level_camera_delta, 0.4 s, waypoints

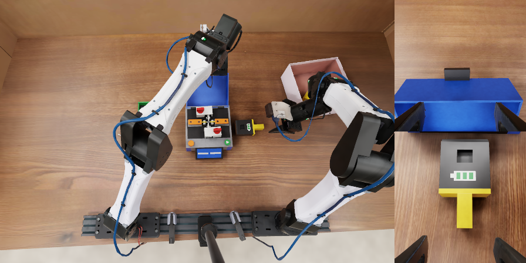R 264 733 266, -57 82 -4, -4 2 100, 56. L 39 627 427, -1 88 47, 100 0 2, 59. Camera 787, 0 95 31, 100 0 0

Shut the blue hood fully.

R494498504502499504501 L499498504502498501501
